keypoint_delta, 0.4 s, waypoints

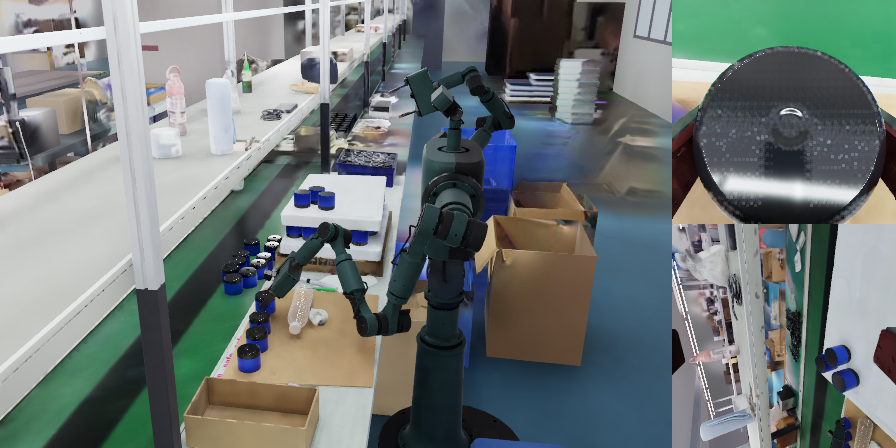R 220 380 2308, -91 40 12, 40 92 -7, 86. L -204 838 1660, -63 77 4, 5 -1 100, 59. Camera 897, 0 34 94, 100 0 0

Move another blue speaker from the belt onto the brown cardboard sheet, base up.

L500515500498499486500499516
